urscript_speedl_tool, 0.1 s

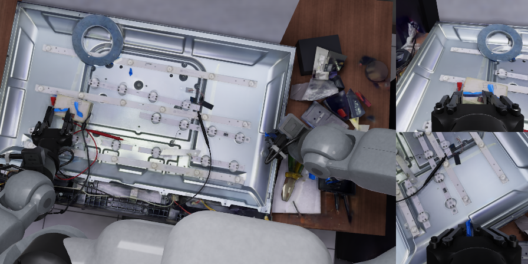R 173 1233 201, -24 94 23, 61 -4 79, 12. L -344 1245 267, 0 63 78, 100 0 0, 38. Camera 1361, 0 99 17, 100 0 0

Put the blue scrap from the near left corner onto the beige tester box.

speedl(in_tool([-0.140, 0.020, -0.041, 0.10, -0.10, -0.06]), a=5) # right
rq_move(236) # right
speedl(in_tool([-0.005, 0.001, 0.000, 0.00, 0.00, 0.00]), a=5) # left
rq_move(159) # left
